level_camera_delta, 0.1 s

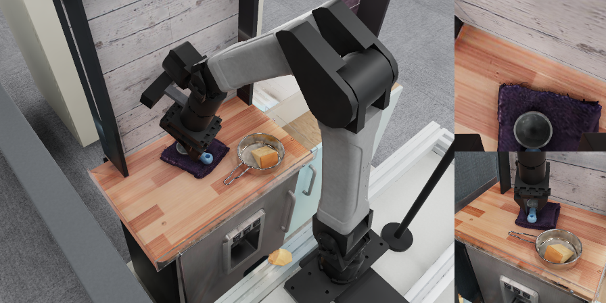R -57 677 551, -35 92 17, 47 2 88, 26. Camera 706, 0 77 64, 100 0 0

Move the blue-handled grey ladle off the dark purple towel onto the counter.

R500500500500500500485
